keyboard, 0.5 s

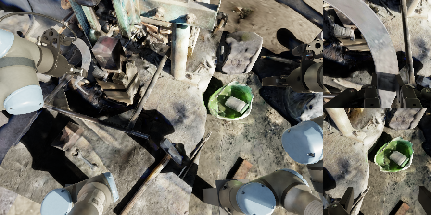R 406 553 346, 0 89 47, 100 -1 2, 87. L -301 595 410, 23 90 37, 95 -12 -30, 26. Camera 1179, 1 91 41, 100 -1 0

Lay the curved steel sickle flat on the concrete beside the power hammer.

L> d51 f29 w33 k3 q2 j2 x26
